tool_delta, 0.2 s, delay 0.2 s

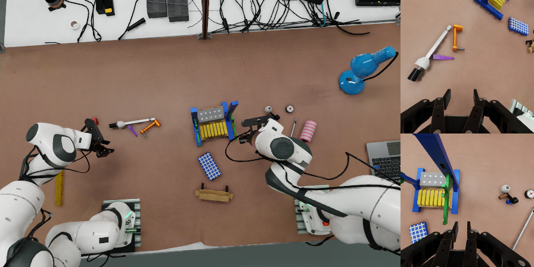R 227 995 133, -6 97 25, 98 0 22, 22. L -446 1063 85, 41 91 -6, 55 -30 -78, 51. Camera 1203, 0 99 14, 100 0 0

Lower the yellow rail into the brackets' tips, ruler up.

R500499501500500500499 L364482455514485456501
